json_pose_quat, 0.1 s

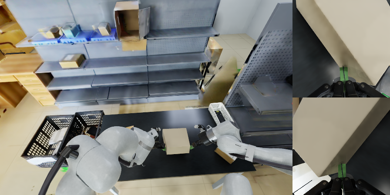R 368 -262 106, -3 62 -78, 34 -73 -59, 0. L 376 -61 93, -1 -65 -76, -34 -71 62, 1. Camera -49 57 1103, 69 0 -72, -4 -100 -4
{"right": {"position": [0.368, -0.262, 0.106], "rotation": [0.326, -0.929, -0.169, -0.045], "gripper": 0.000}, "left": {"position": [0.376, -0.061, 0.093], "rotation": [0.344, 0.923, -0.163, 0.057], "gripper": 0.001}}

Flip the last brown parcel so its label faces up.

{"right": {"position": [0.367, -0.248, 0.163], "rotation": [0.358, -0.919, -0.162, -0.035]}, "left": {"position": [0.372, -0.067, 0.162], "rotation": [0.362, 0.914, -0.176, 0.048], "gripper": 0.000}}
